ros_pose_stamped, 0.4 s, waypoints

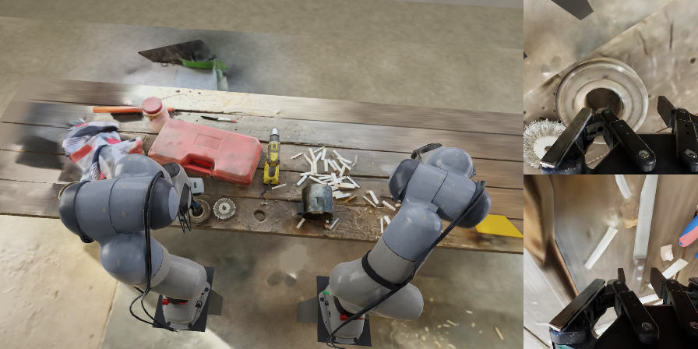R 454 -566 23, 3 37 -93, -100 9 0, 38. L 320 354 27, 0 1 -100, 49 87 1, 58. Camera -96 30 1200, 46 2 -89, 8 -100 2
right_pose: {position: {x: 0.4540, y: -0.5658, z: 0.0228}, orientation: {x: -0.664, y: 0.723, z: 0.125, w: 0.139}}
right_gripper: {position: 0.0379}
left_pose: {position: {x: 0.3203, y: 0.3536, z: 0.0266}, orientation: {x: -0.256, y: -0.967, z: -0.006, w: 0.001}}
left_gripper: {position: 0.0581}

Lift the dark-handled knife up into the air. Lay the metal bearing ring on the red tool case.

right_pose: {position: {x: 0.4520, y: -0.5705, z: 0.0152}, orientation: {x: -0.673, y: 0.719, z: 0.120, w: 0.125}}
right_gripper: {position: 0.0376}
left_pose: {position: {x: 0.3197, y: 0.3516, z: 0.0172}, orientation: {x: -0.250, y: -0.968, z: -0.003, w: 0.001}}
